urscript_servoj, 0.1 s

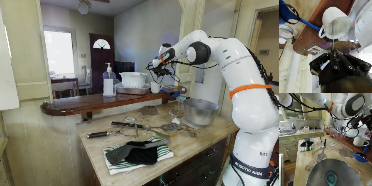R joints -16 36 -18 -77 -1 150 35, 751 -444 302, 46 -44 -77, 83 52 20, 9. Camera 16 638 488, 64 -72 -26, -74 -67 3
servoj([-0.2815, 0.6208, -0.3082, -1.3353, -0.0167, 2.6227, 0.6193])
rq_move(228)

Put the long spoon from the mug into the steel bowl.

servoj([-0.2866, 0.6234, -0.3017, -1.3357, -0.0154, 2.6364, 0.6220])
rq_move(254)
